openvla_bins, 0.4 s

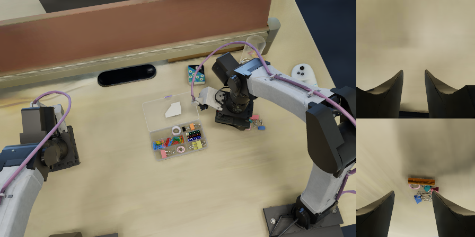R 196 6 887, -2 42 91, 20 -89 42, 54. L -294 110 775, -11 0 99, 97 -24 10, 30. Camera 868, 0 -38 -92

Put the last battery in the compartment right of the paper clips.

129 131 137 128 130 133 158 128 128 128 128 128 128 88
